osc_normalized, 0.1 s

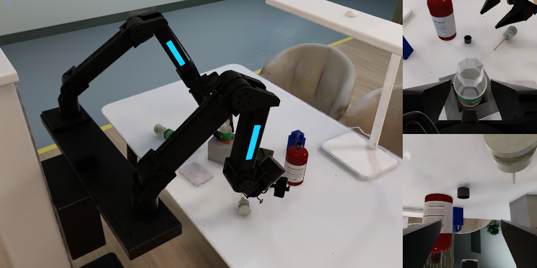R 398 -241 79, 69 46 -56, -55 84 1, 77. L 434 -8 109, 9 -78 -62, -99 -11 0, 58. Camera -269 -857 871, 47 67 -57, 82 -58 0

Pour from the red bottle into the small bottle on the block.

[0.085, 0.008, 0.022, -0.001, -0.021, -0.101, -1.00, 0.000, 0.000, 0.000, 0.000, 0.000, 0.000, -0.39]
